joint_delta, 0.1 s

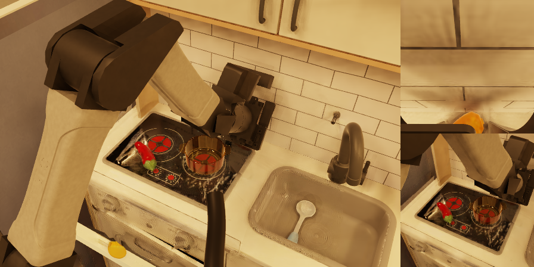R joints -11 124 66 21 -9 -7, 508 -74 81, 80 0 -60, 0 -100 0, 63. Camera -87 -303 667, 64 37 -67, 50 -87 0

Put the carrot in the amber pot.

R504503499510507504501
